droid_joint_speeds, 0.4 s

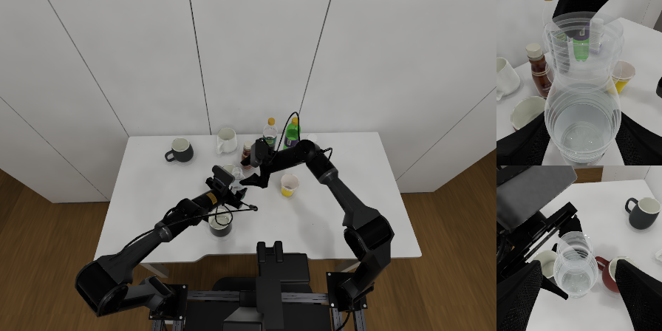R joints 28 102 -99 48 66 -68, 326 33 283, 3 81 -59, 100 -6 -3, 68. L joints -38 75 -51 -2 10 6, 319 60 207, 64 -57 -52, -66 -75 1, 60. Camera -92 48 991, 53 -3 -85, -2 -100 2

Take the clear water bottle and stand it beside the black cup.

[-0.29, -0.30, 0.34, 0.05, 0.03, -0.13, 0.00, 0.44, -0.58, 0.34, 0.08, 0.20, -0.09, 0.46]
